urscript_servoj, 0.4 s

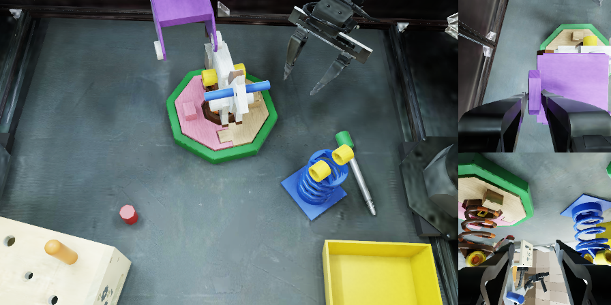R joints -55 8 25 45 78 -127, 162 -165 128, -57 43 -70, -58 -81 -3, 50. L joints 34 11 -23 -3 81 18, 255 66 292, 14 -33 -94, -96 -27 -5, 12. Camera -261 -11 699, 44 -4 -90, 1 -100 5
servoj([-0.9516, 0.1387, 0.4311, 0.7890, 1.3582, -2.2110]) # right
rq_move(41) # right
servoj([0.5862, 0.1976, -0.4062, -0.0606, 1.4202, 0.3100]) # left
rq_move(203) # left

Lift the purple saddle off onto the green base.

servoj([-0.9248, 0.0809, 0.4576, 0.8683, 1.2484, -2.0799]) # right
servoj([0.7043, 0.1026, -0.1769, -0.1246, 1.2988, 0.4479]) # left
rq_move(255) # left
